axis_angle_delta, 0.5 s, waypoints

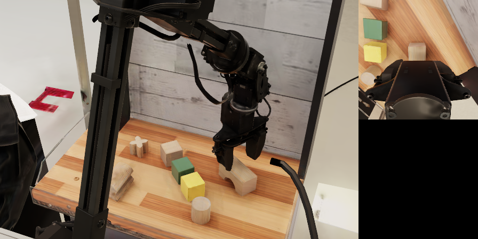R 321 -72 54, 0 1 -100, 81 -59 0, 47. Camera -234 -191 541, 75 29 -60, 37 -93 0

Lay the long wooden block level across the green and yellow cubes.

position: -0.2 0.0 -2.3; rotation: 0.06 0.72 0.69 0.8; gripper: 4.8
